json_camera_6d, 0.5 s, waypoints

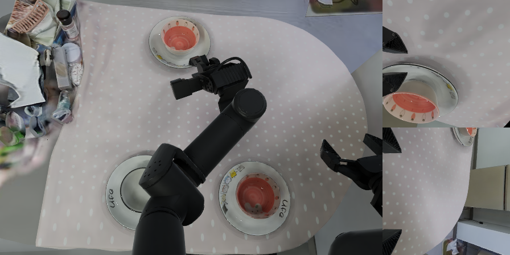R 384 21 753, -16 -57 81, 99 -13 10, 108. L 11 -185 937, -32 -29 90, -26 -89 -37, 33. Camera 878, 8 -34 -94
{"right": {"position": [0.384, 0.021, 0.753], "rotation": [-0.044, -0.812, -0.581, 0.986, -0.128, 0.104], "gripper": 0.108}, "left": {"position": [0.011, -0.185, 0.937], "rotation": [-0.911, 0.357, -0.205, -0.265, -0.889, -0.374], "gripper": 0.033}}

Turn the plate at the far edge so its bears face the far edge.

{"right": {"position": [0.384, 0.021, 0.753], "rotation": [-0.044, -0.812, -0.581, 0.986, -0.128, 0.104], "gripper": 0.108}, "left": {"position": [0.001, -0.200, 0.973], "rotation": [-0.913, 0.353, -0.205, -0.259, -0.889, -0.377], "gripper": 0.018}}
